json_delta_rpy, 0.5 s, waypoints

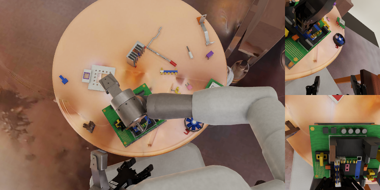R 303 8 104, 0 1 -100, 26 -97 -1, 10. L 164 21 112, 35 -79 -50, -50 -61 61, 68. Camera 113 32 1304, 22 -7 -97, -30 -95 0

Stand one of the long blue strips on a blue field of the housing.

{"right": {"position": {"x": 0.2, "y": -0.1, "z": -8.3}, "rotation": {"roll": -0.2, "pitch": -0.1, "yaw": 0.4}, "grip": 0.00}, "left": {"position": {"x": 0.2, "y": 0.1, "z": 0.2}, "rotation": {"roll": 0.1, "pitch": 0.0, "yaw": 0.0}, "grip": 0.98}}
